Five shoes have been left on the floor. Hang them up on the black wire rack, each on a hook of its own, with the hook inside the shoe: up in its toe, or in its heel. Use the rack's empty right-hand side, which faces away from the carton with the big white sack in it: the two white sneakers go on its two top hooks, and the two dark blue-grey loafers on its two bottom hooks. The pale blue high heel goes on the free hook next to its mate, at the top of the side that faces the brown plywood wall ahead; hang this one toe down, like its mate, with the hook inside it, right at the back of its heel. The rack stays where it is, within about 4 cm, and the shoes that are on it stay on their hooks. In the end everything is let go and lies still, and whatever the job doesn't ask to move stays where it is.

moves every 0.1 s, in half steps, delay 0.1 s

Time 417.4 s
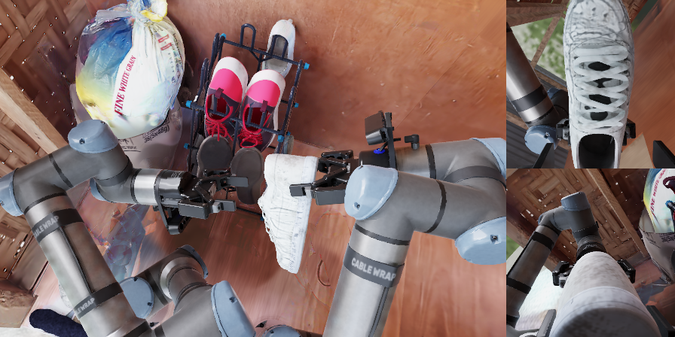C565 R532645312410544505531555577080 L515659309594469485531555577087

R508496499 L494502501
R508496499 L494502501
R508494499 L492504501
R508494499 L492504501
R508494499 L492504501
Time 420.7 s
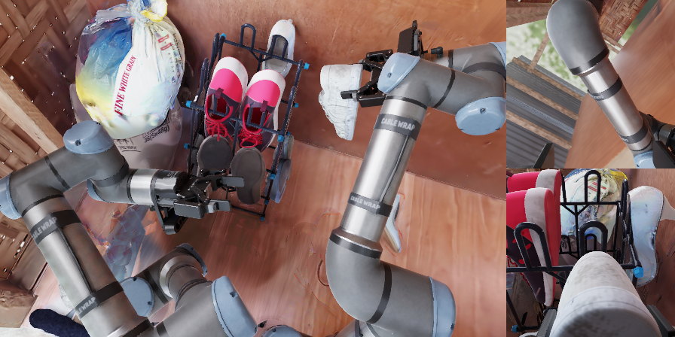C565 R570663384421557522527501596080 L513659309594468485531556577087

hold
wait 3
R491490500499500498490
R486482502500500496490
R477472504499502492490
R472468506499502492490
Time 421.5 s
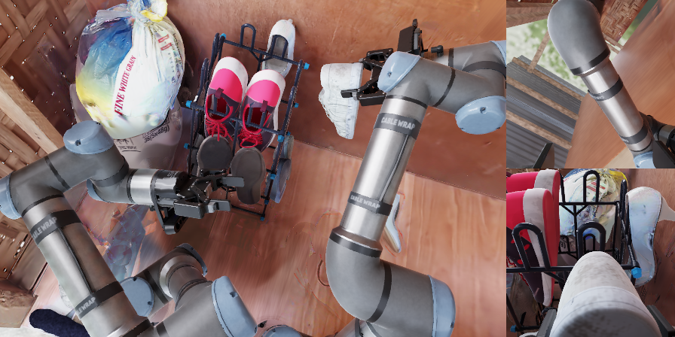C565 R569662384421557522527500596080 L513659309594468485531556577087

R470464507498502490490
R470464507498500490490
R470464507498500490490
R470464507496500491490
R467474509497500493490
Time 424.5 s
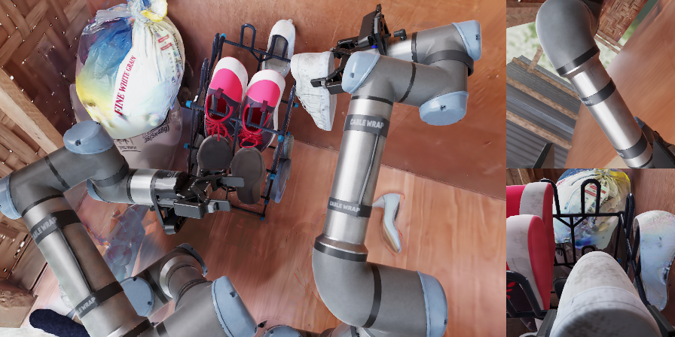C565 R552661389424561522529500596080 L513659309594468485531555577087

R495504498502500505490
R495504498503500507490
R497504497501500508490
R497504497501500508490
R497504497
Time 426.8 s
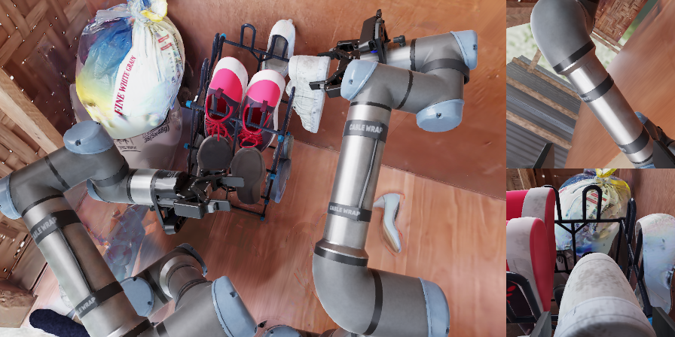C565 R551662389421557523529500596088 L513659309594468485531555577087

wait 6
R512488497
R524476494
R535464491
R541456488
R544454487
R544452487
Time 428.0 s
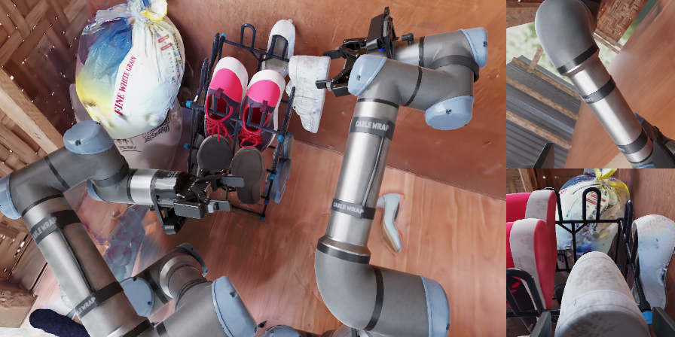C565 R555659388421557523529500596088 L513659309594468485531555577087

R543450478
R540446473
R535440460
R529436447
R520450456
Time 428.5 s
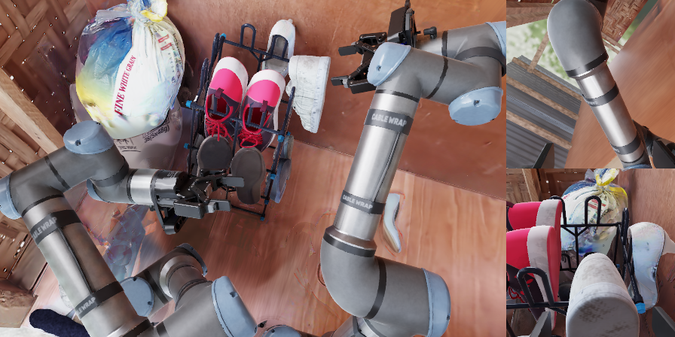C565 R561651385421557523529500596088 L513659309594468485531555577087

R513464466
R506478480
R504488489
R502494495
R501496497
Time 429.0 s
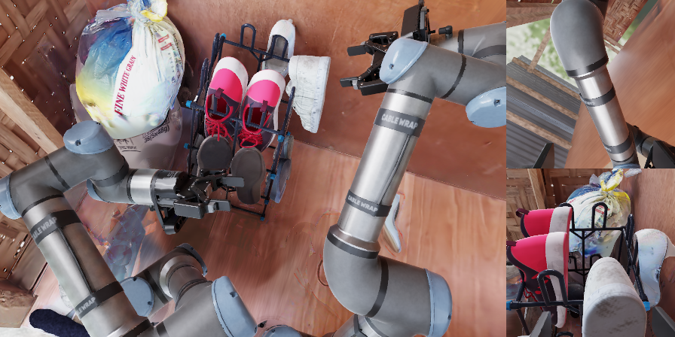C565 R563646380421557523529500596088 L513659309594468485531555577087

hold
hold
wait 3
L498504501
L487516501502502505500
L471538504508502512500
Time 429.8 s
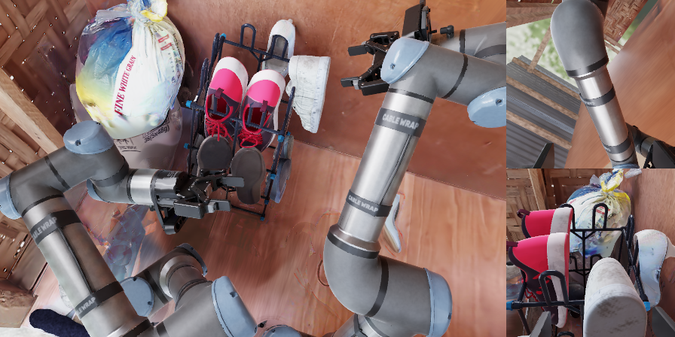C565 R563646380421557523529500596088 L513660309594469485531555577087

L450564507510504522500
L428594511512504532500
L404622515513502544500
L378648518512502556500
L354670518506498567500
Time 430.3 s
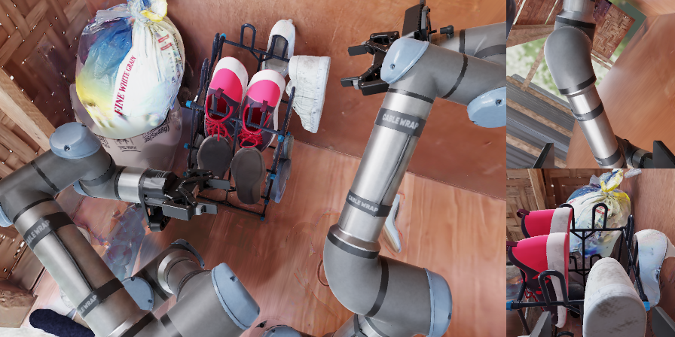C565 R563646380421557523529500596088 L505670310597481482525555580087

L330684518500494577500
L311690513492490585500
L348646507492490565500
L338642501487486568500
L330634493482484567500
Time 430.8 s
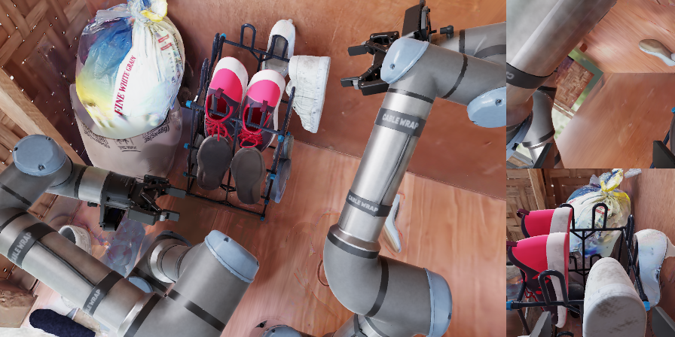C565 R563646380421557523529500596088 L482696313597518485502559580087

L318630486477480570500
L320620480474478569500
L338600477476478559500
L374572478481482546500
L416546483487488530500
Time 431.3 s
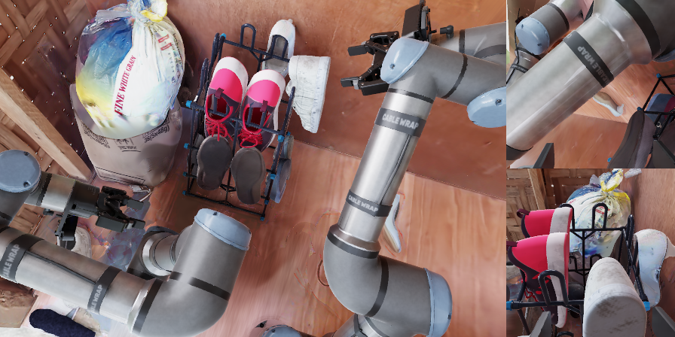C565 R563646380421557523529500596088 L456715311587548490473563573087

L451524489492492517500
L475512494495496509500
L488506497
L495502498
hold
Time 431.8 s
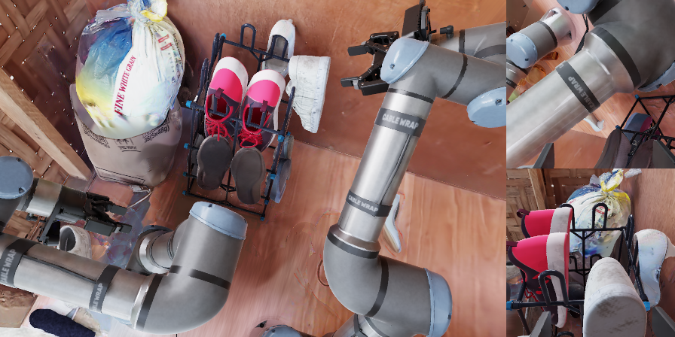C565 R563646380421557523529500596088 L448719310582556492464563568087

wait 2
L496504502
L490514502498498505500
L477532504494496511500
L461552507490490518500
L446574507487486524500
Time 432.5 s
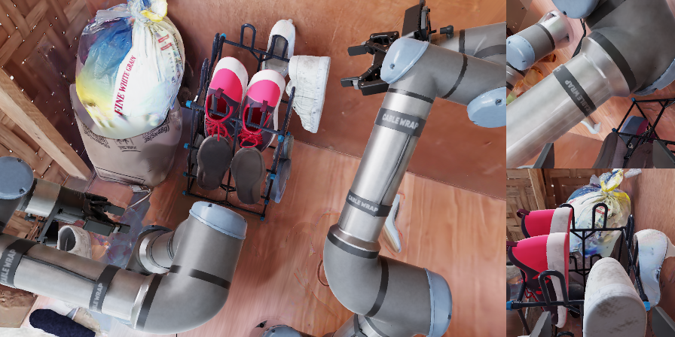C565 R563646380421557523529500596088 L447721310581558492461563567087

L430594510484482532500
L415610510482476537500
L400624512480472542500
L388632514478466547500
L379638513477462550500
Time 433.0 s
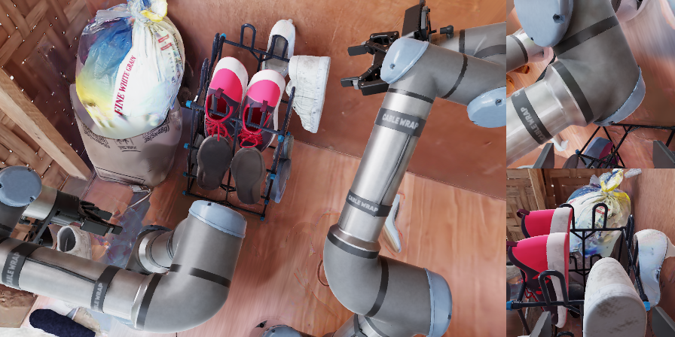C565 R563646380421557523529500596088 L436735311571571494444561557087

L372640512478458554500
L367638512479454556500
L364632511480450557500
L364624509482448557500
L365614508484446558500
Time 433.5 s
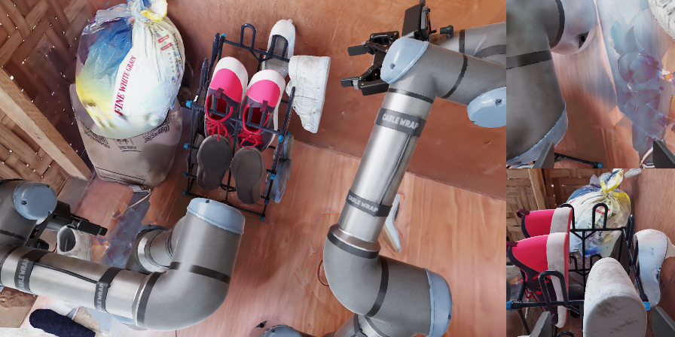C565 R563646380421557523529500596088 L416756313549587498418546535087

L371604506488446556500
L378592502491446552500
L388580500494448549500
L398568498495450546500
L409556497497454543500
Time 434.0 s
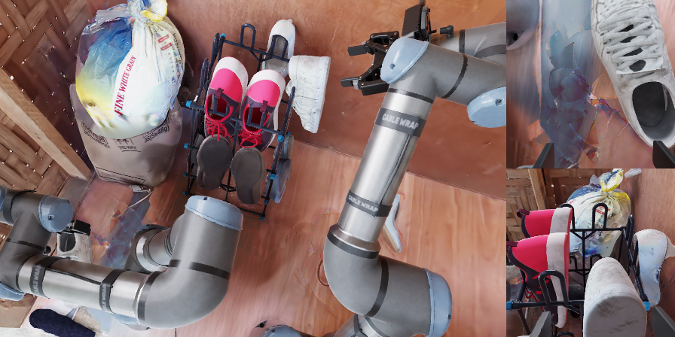C565 R563646380421557523529500596088 L396771314521598502403521507087

L422546498499460538500
L435536497501466532500
L451528498501472526500
L466520498501480517500
L479514498500488511500
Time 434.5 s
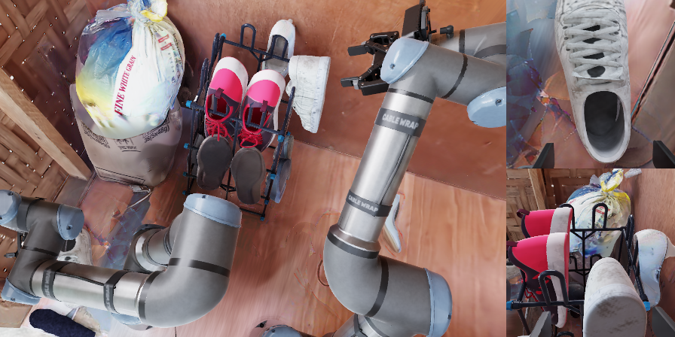C565 R563646380421557523529500596088 L384777313501600503401502487087

L491508500501494506500
L497506499
L500504500
hold
hold
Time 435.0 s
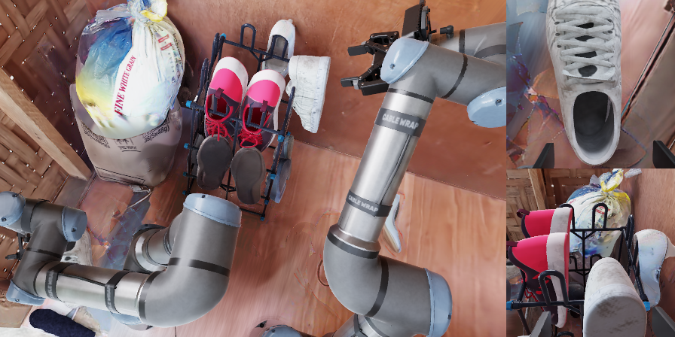C565 R563646380421557523529500596088 L382778313497600504402498483087

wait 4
L501508502
L503516503499498498500
L504522505
L505528506497498499500
L506530508
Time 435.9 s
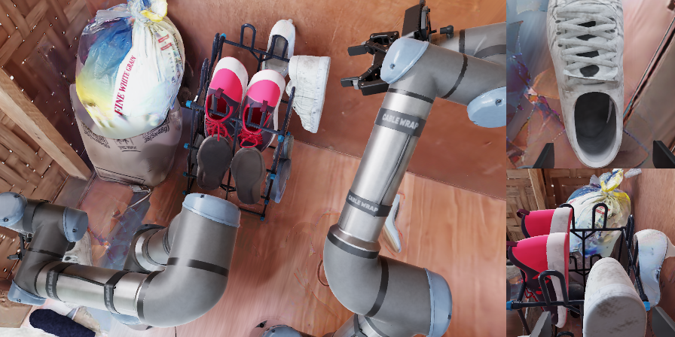C565 R563646380421557523529500596088 L383780314498600504402498482087

L506532508
L505526506496500500500
L504526505
L504526505
L502528505
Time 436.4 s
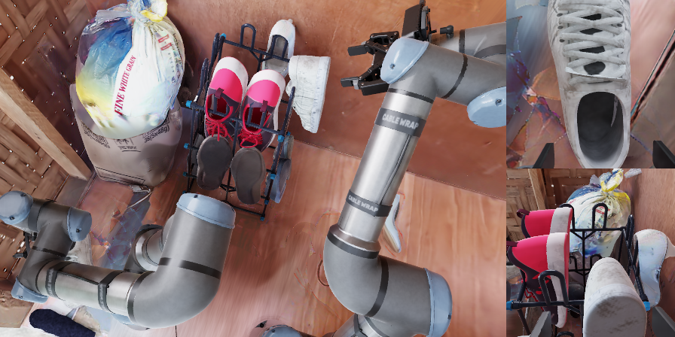C565 R563646380421557523529500596088 L384784315498600502402498482087

L502530505
L502524504
L502526504
L503526501
L503528501
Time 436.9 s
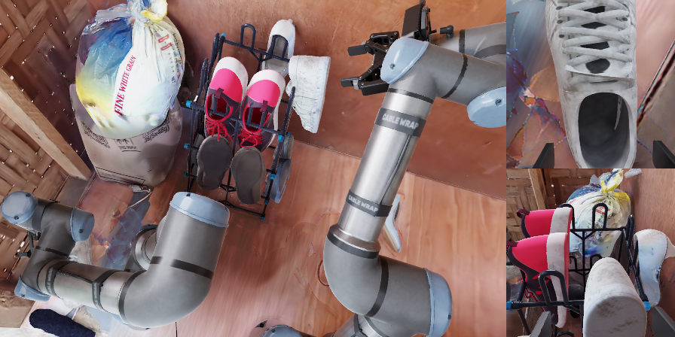C565 R563646380421557523529500596088 L384788315498600501402498482087

L502530499
L501532497
L503532497
L500524496
L501522493
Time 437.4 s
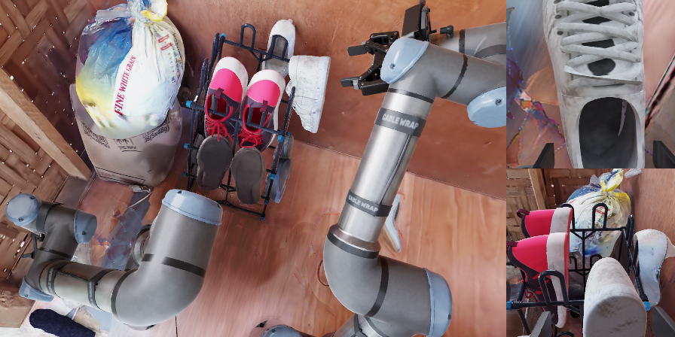C565 R563646380421557523529500596088 L384792315498600501402498482087

L503520492
L502520490
L502520490
L503516492
L502514490
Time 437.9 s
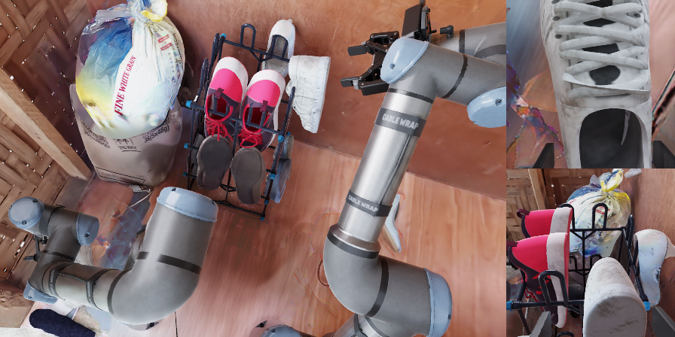C565 R563646380421557523529500596088 L385795314498600501402498482087

L502512490
L502512490
L502510490
L500510491
L501508493
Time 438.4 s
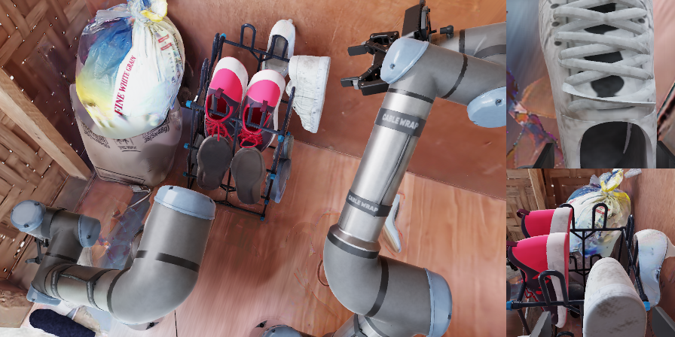C565 R563646380421557523529500596088 L385797313498600501402498482087

L501508493
L501508493
L502506495
L500506496
L500506496
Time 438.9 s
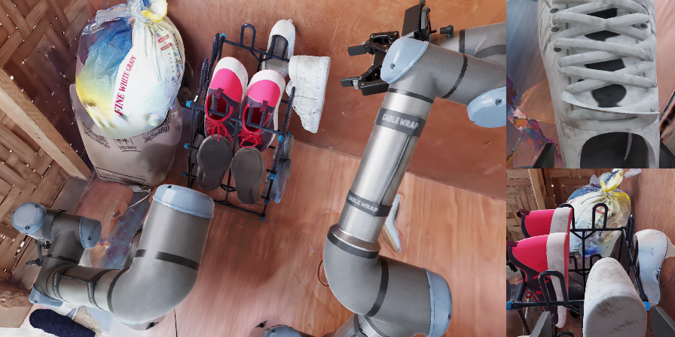C565 R563646380421557523529500596088 L386798312498600501402498482087

L499506494
L501506493
L501506493
L501506493
L502506495
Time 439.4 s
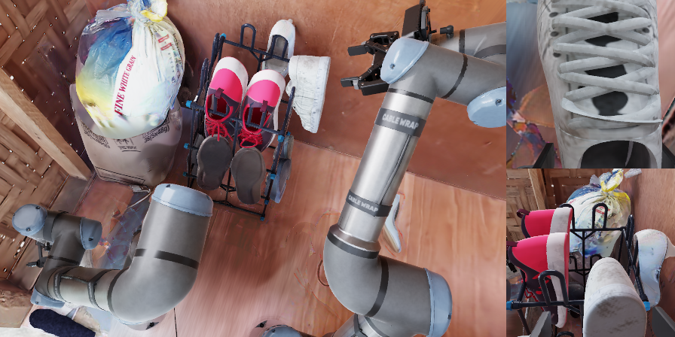C565 R563646380421557523529500596088 L386799311498600501402498482087

L500506496
L500504496
hold
hold
hold
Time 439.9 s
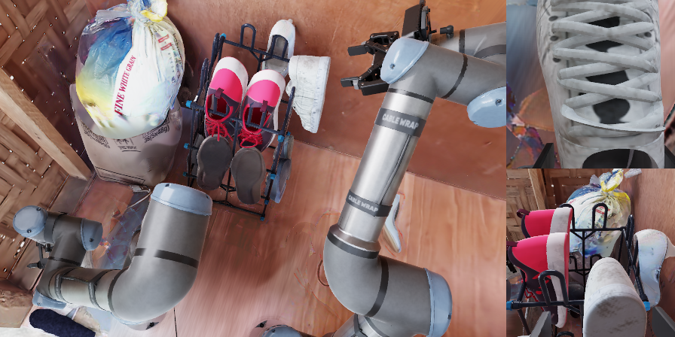C565 R563646380421557523529500596088 L386800310498600501402498482087

hold
hold
L500498500500500500460
L500496500500500500460
L500496500500500500460
hold
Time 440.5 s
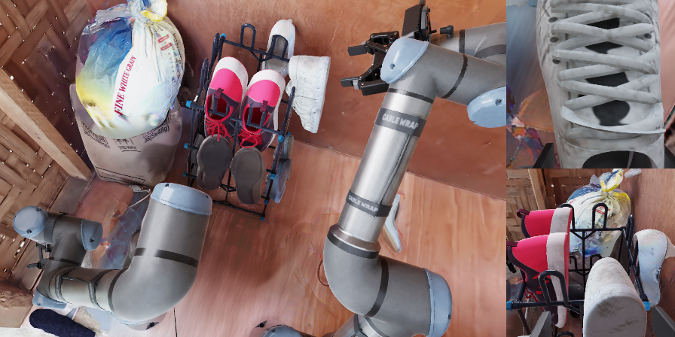C565 R563646380421557523529500596088 L386800310498600501402498482085

L498498501499500498460
L498498501500500500460
L498498501498500501460
hold
hold
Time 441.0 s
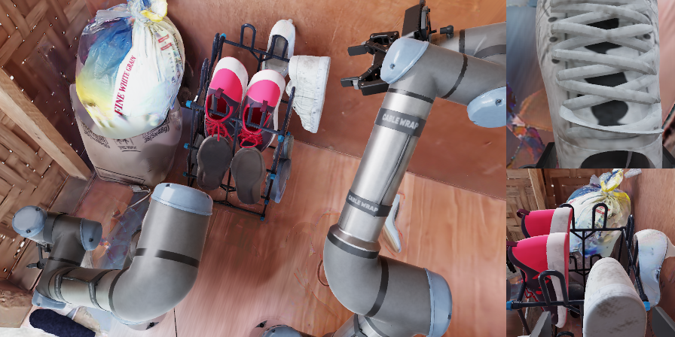C565 R563646380421557523529500596088 L386800310498600501402498482084

hold
hold
hold
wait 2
L501474502
L503448501501500497490
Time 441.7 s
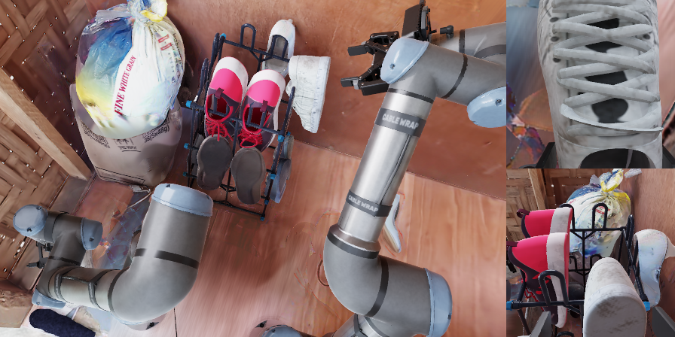C565 R563646380421557523529500596088 L386800310498600500402498482084

L527416506501510487490
L551392512503520477490
L580380517502532466490
L602372522503538459490
L584402517503532468490
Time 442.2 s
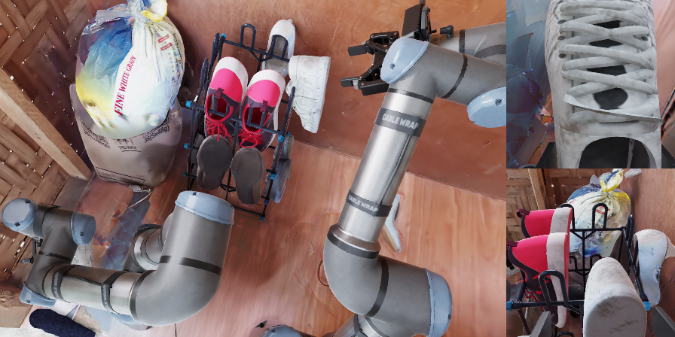C565 R563646380421557523529500596088 L391788311506600501401506489083

L562430511503522477490
L538460507502512486490
L520480504501506493490
L510490502
L505494502
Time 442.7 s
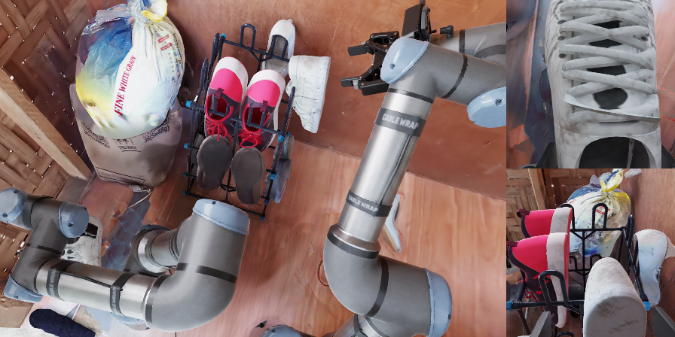C565 R563646380421557523529500596088 L399778313518598500402518500083

hold
hold
hold
hold
hold
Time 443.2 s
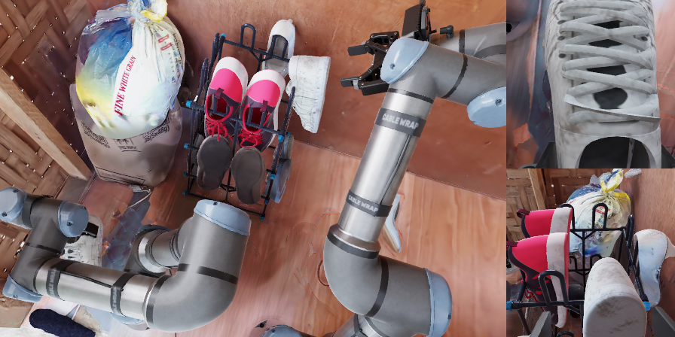C565 R563646380421557523529500596088 L400777313519598500402519501083

L520480504503510497490
L539460509504520494490
L570428514507534486490
L592404520510546482490
L611386522511552480490
L621374524512556477490
L628368526513558476490
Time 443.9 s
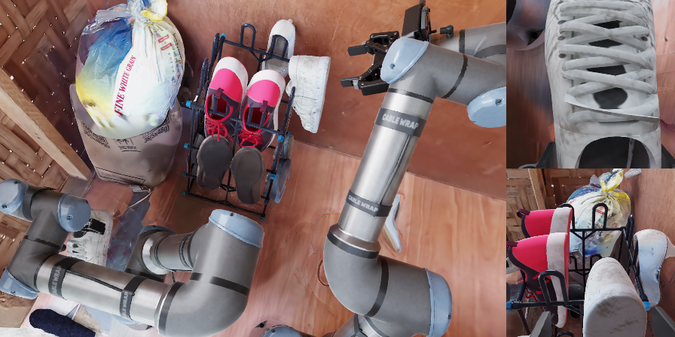C565 R563646380421557523529500596088 L410766316525597500405525519083

L600398518511544482490
L602396517511544482490
L604394517511544480490
L616382518512546477490
L624372516513548475490
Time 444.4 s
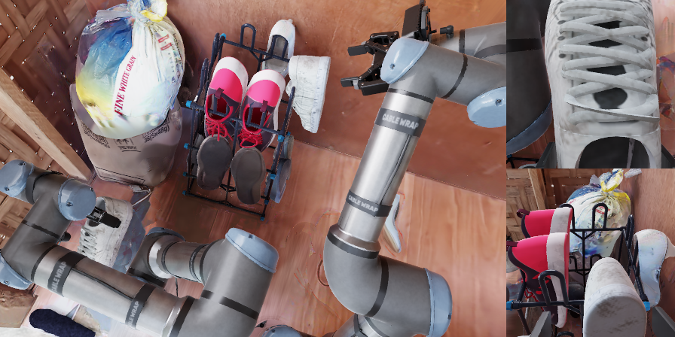C565 R563646380421557523529500596088 L427749319535594498416532544083

L630366516514548474490
L602396511512536479490
L603396508512536477490
L606394507511536475490
L617382506511538471490
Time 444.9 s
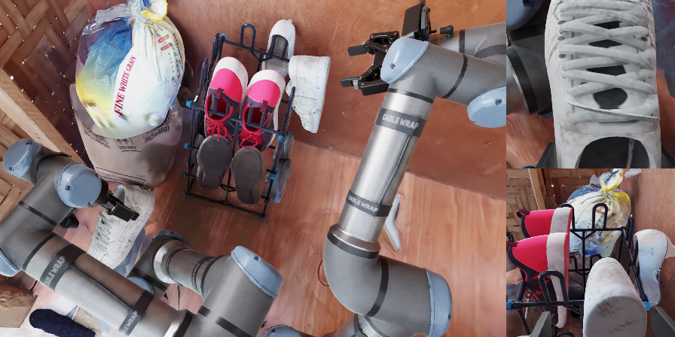C565 R563646380421557523529500596088 L444731321546589495433538563083

L625372505511538466490
L631366502511538462490
L601396500508528470490
L602396498508528468490
L606392496507526466490
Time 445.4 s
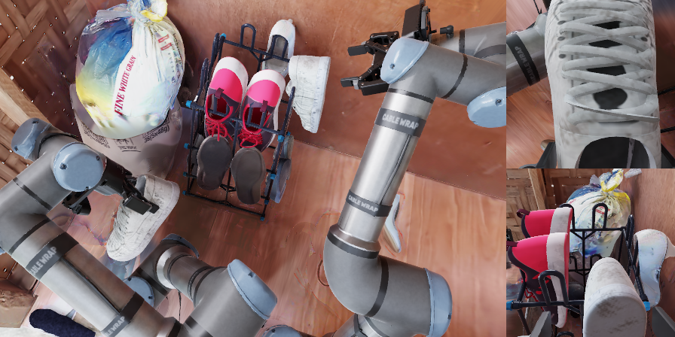C565 R563646380421557523529500596088 L462713322558581491453543577083

L617380496507528462490
L625370494508528455490
L630364492506528451490
L600396492504520461490
L601394491503518459490
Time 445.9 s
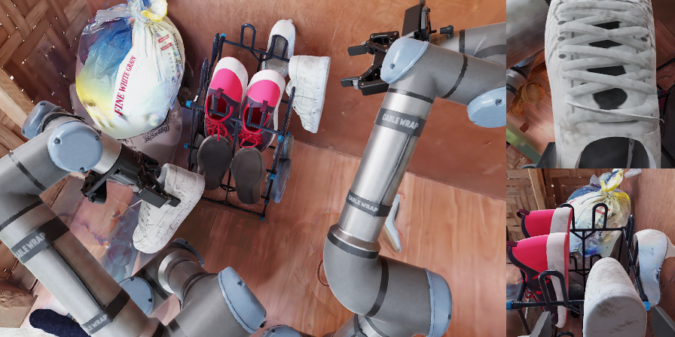C565 R563646380421557523529500596088 L479695321572568484474548584083

L603390491502518455490
L613382488501518449490
L621374485500520443490
L622372484497518440490
L620372483496518438490
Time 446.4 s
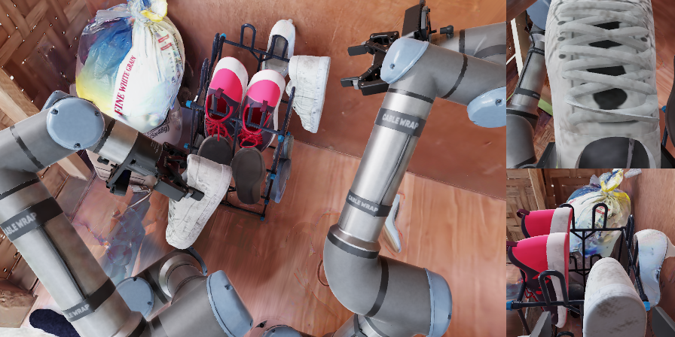C565 R563646380421557523529500596088 L496678320584549477494550586083

L617374482493516437490
L614376481491514436490
L612378480489512437490
L609378479486512436490
L599388481487510442490
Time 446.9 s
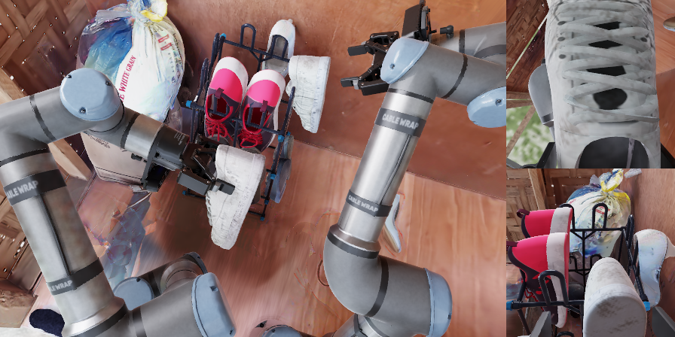C565 R563646380421557523529500596088 L514659317593518468519551584083

L590398481487510447490
L565426488490506463490
L542452492493504475490
L523474496496502486490
L511488500497500493490
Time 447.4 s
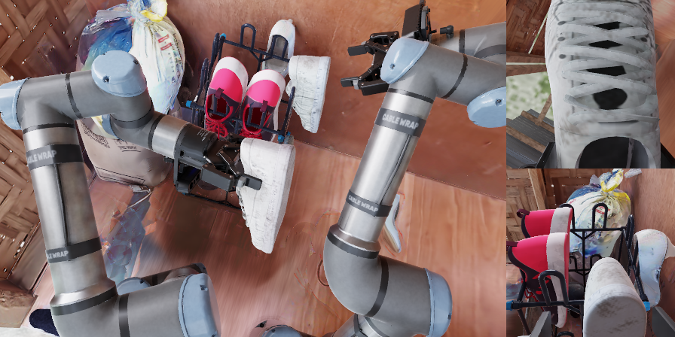C565 R563646380421557523529500596088 L526646314593493464535548580083

L504494500
hold
hold
hold
hold
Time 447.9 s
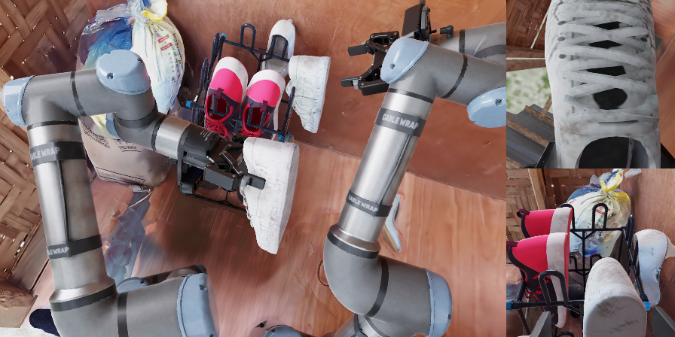C565 R563646380421557523529500596088 L527645314593490464536548580083

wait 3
R493492484496500502500
R470472439488504508500
R440448371476508515500
R409428300464512523500
R420438323468512521500
R405438280461514524500
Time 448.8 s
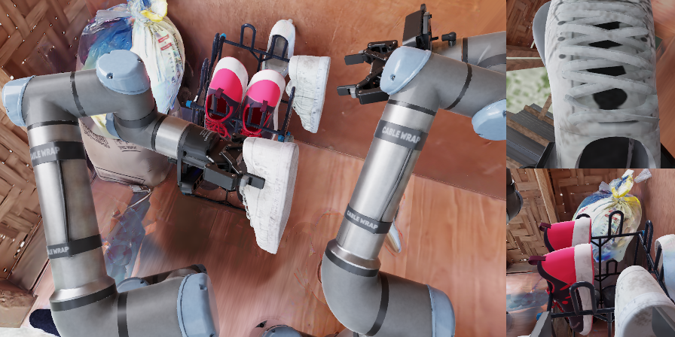C565 R557641367419554521531510595088 L527645314593490464536549580083

R397446253456516529500
R417460296464512523500
R413470283461512524500
R420484299462512522500
R433492328467510519500
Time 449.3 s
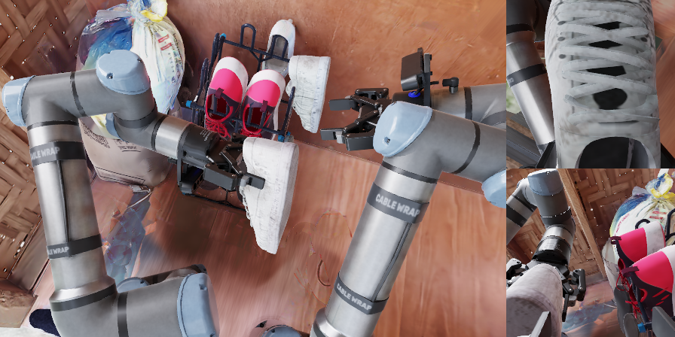C565 R544633334413547517535532588088 L527645314593490464536549580083

R453498376477508513500
R471500425486504508500
R485502461493502503500
R492502482
R497500493
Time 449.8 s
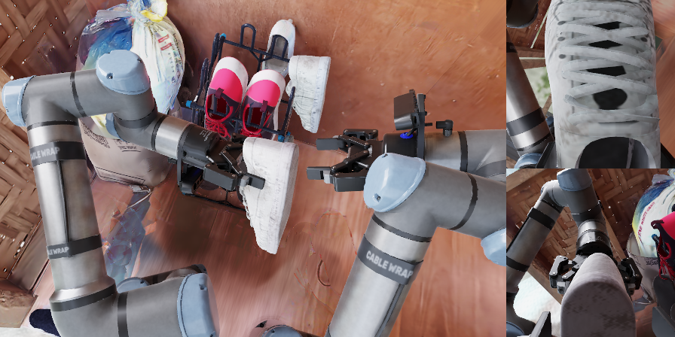C565 R537632317411543515535544582088 L527645314593490464536549580083

hold
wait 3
R491506504
R481510506499502503500
R474516510
R467518510
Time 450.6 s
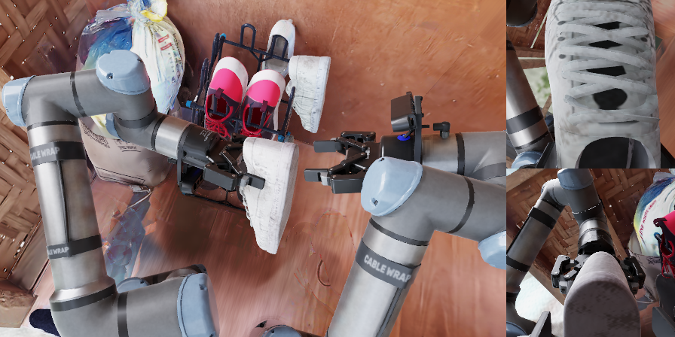C565 R535632316411543515535545582088 L527645314593490464536549580083

R474514510
R475514507
R476512506
R476512504
R480510505
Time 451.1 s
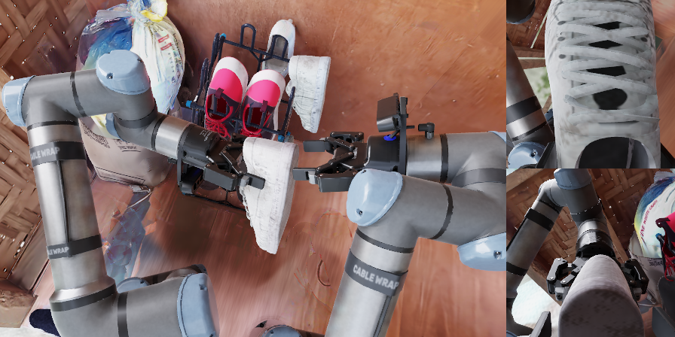C565 R531635317411543515536546581088 L527645314593490464536549580083

R481512502
R483512501
R483512501
R485512500
R487510501
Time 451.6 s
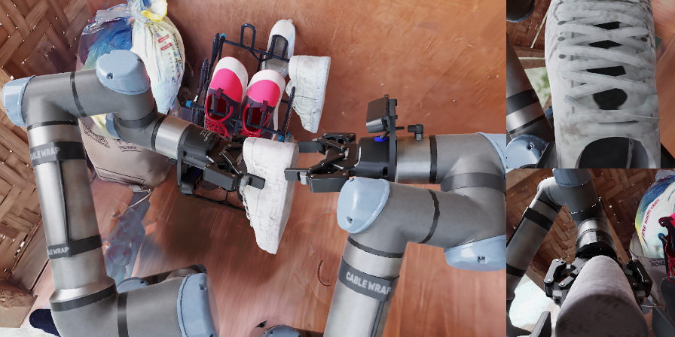C565 R528636318411542515536546581088 L527645314593490464536549580083

R487510501
R489510500
R489508500
R491508500
R491508500
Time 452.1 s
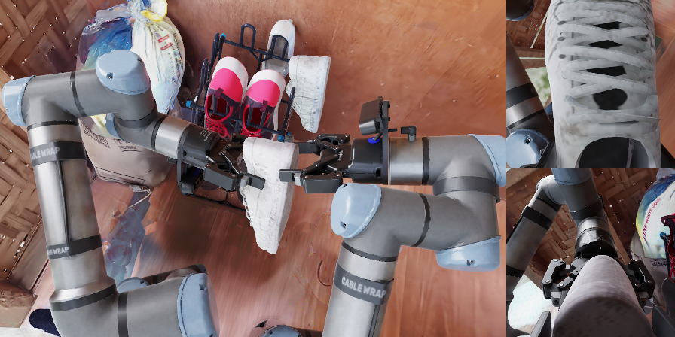C565 R527638318411542515536546581088 L527645314593490464536549580083

R493508499
R493508499
R494506501
R496506500
R496506500
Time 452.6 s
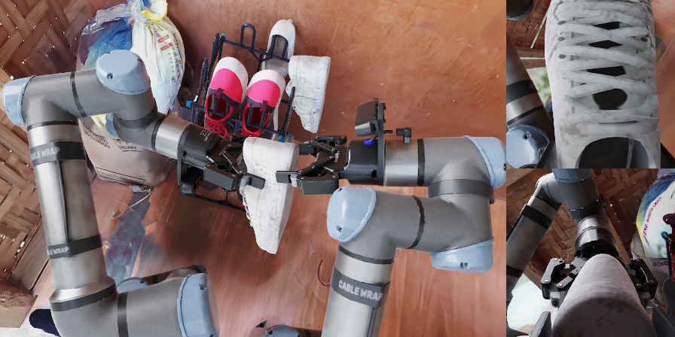C565 R525639317411542515536546581088 L527645314593490464536549580083

R496506500
R494506501
R494506501
R494506501
R494506501
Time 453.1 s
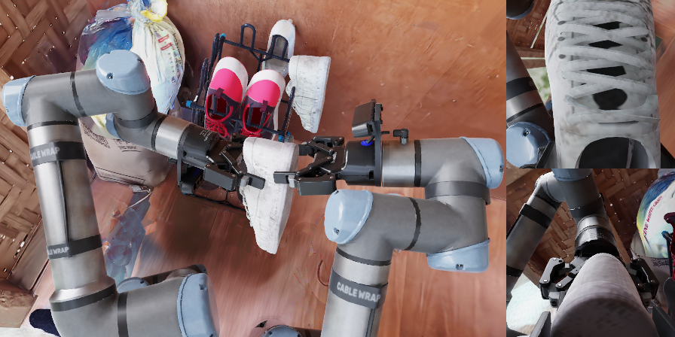C565 R525640317411542515536546581088 L527645314593490464536549580083

R494506501
R496504500
R497504499498500501460
R498502501498500501460
R500502500498500501460
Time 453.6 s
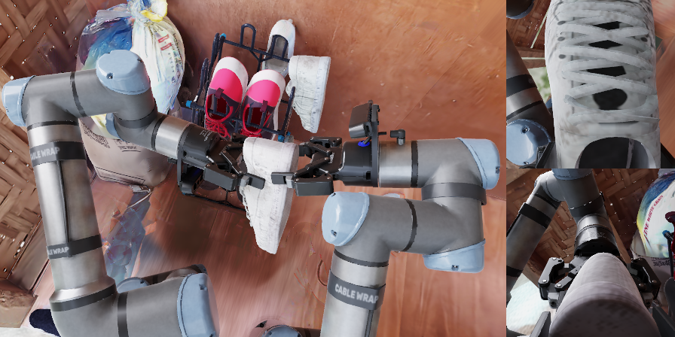C565 R524640317411542515536546581088 L527645314593490464536549580083

hold
R500500500500500500460
R500500500500500500460
R500500500500500500460
hold
